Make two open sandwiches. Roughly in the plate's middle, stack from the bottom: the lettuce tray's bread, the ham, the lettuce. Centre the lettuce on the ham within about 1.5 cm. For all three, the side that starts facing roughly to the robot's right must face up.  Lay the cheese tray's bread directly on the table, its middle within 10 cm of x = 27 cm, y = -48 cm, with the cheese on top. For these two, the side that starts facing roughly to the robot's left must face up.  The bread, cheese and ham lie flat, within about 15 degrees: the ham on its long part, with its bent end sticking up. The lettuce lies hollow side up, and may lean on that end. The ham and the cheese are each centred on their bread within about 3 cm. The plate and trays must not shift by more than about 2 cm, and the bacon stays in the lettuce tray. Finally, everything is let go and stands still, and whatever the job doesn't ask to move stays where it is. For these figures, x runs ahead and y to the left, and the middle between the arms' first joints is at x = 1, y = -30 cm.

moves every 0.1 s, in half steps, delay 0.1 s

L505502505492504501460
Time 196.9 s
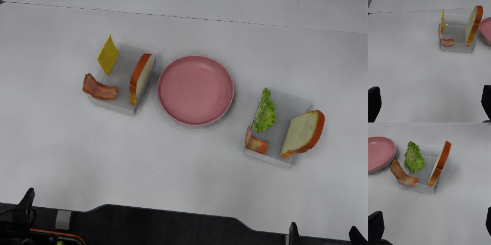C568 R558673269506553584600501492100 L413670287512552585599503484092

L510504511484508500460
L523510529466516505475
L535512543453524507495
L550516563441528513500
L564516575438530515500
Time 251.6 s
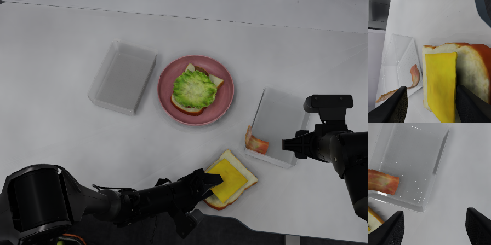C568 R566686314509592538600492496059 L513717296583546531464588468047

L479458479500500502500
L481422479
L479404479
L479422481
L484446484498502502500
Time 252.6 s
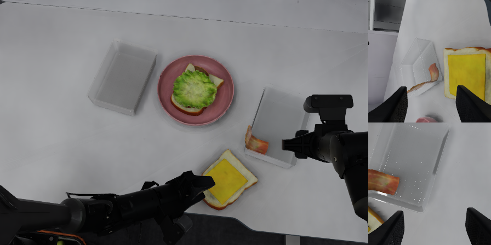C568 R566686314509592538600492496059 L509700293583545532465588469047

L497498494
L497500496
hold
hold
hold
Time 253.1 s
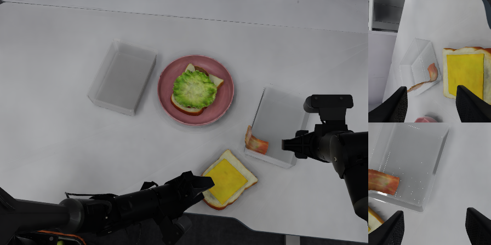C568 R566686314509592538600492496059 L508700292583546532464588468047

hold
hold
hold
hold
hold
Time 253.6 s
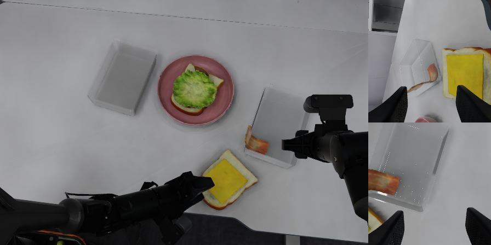C568 R566686314509592538600492496059 L508700292583546531464588468047

hold
hold
hold
hold
hold
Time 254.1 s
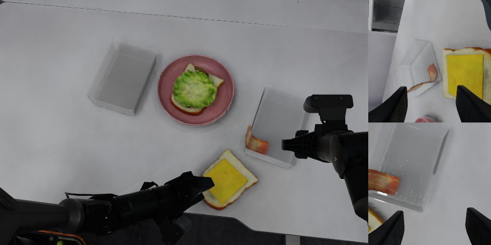C568 R566686314509592538600492496059 L508700292583546531464588468047

done
